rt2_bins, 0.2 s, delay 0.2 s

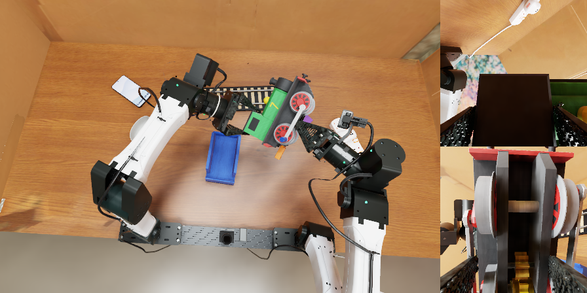R 275 -165 339, 70 70 -14, 32 -48 -82, 57. L 306 -43 282, -16 -90 -41, 79 -36 49, 62. Camera 28 31 901, 31 1 -95, 5 -100 1

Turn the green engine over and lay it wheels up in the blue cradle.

0 122 123 129 127 127 129 99 128 127 128 128 128 128 135
